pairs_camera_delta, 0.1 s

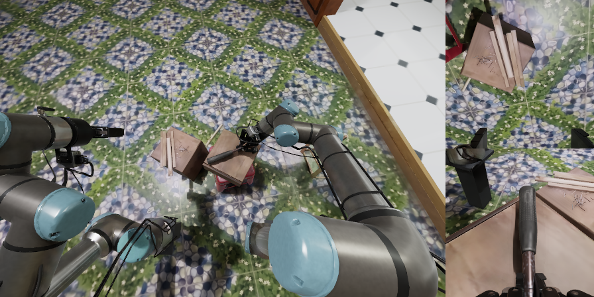R 87 -2 809, -56 50 65, -39 -86 33, 15. L -390 -58 545, 0 -12 99, -100 -2 0, 87. Camera 799, -1 -36 -93

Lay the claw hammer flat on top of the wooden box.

R: position x=+1 y=+2 z=+4 rotation rx=+0.0 ry=+0.1 rz=-0.1 grip=-15
